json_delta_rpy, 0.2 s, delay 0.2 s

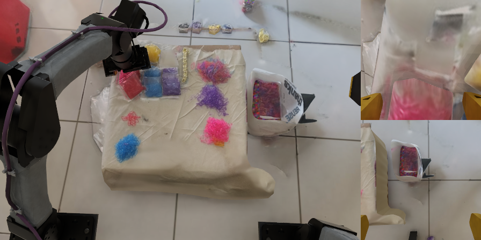R 278 -359 292, 45 -1 -89, -2 -100 0, 93. L 453 163 18, 23 6 -97, 26 -96 0, 72. Camera 70 -11 716, 31 2 -95, 4 -100 -1

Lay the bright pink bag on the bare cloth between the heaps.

{"left": {"position": {"x": -4.1, "y": 0.7, "z": -2.1}, "grip": 0.76}}
